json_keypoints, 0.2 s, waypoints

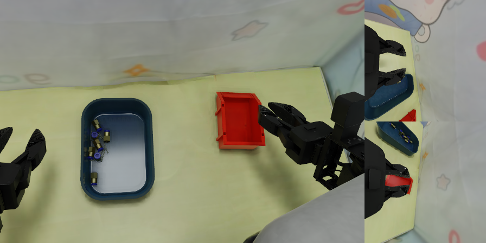R 372 -197 189, 75 22 -62, 18 -97 -13, 24. L 355 302 201, 78 -15 -61, -17 -98 2, 42. Camera 153 127 853, 29 -19 -94, -13 -98 15
{"right": {"points": [281.8, -223.3, 263.6, 368.1, -175.5, 191.9, 376.0, -218.0, 186.3]}, "left": {"points": [261.7, 320.0, 274.8, 349.7, 271.7, 202.1, 360.3, 332.7, 200.9]}}

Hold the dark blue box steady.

{"right": {"points": [278.3, -168.2, 251.5, 361.5, -123.6, 176.2, 366.7, -149.7, 171.3]}, "left": {"points": [253.6, 298.8, 261.5, 340.7, 257.4, 185.9, 348.4, 307.0, 184.3]}}
